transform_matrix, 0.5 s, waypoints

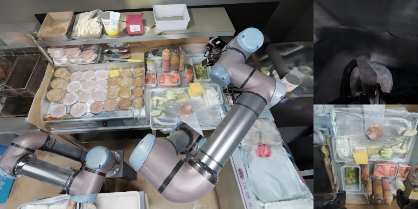R 376 -336 420, 48 1 -88, -2 100 -1, 88. L -83 549 -402, -20 -16 -97, -17 98 -12, 15. Camera -175 -19 1025, 49 -2 -87, -6 -100 -2
right matrix: -0.876 -0.024 0.482 0.376 -0.024 1.000 0.006 -0.336 -0.482 -0.006 -0.876 0.420; gripper: 0.088
left matrix: -0.965 -0.169 -0.201 -0.083 -0.138 0.978 -0.157 0.549 0.223 -0.124 -0.967 -0.402; gripper: 0.015

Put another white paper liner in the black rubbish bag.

left matrix: -0.939 -0.317 -0.132 -0.028 -0.294 0.941 -0.166 0.581 0.177 -0.117 -0.977 -0.227; gripper: 0.030
